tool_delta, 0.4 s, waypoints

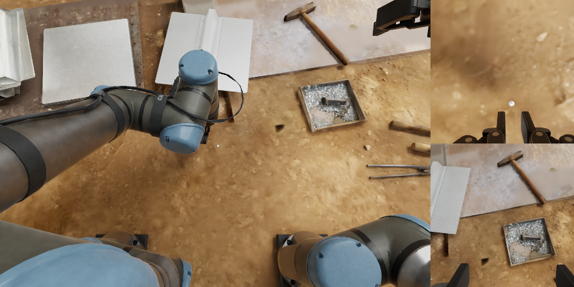R 314 319 323, 0 88 48, 100 1 -2, 87. L -23 705 302, 0 100 0, 12 0 99, 19. Camera 758, 1 94 35, 100 -1 0

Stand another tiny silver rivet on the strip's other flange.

L500500538500500500499
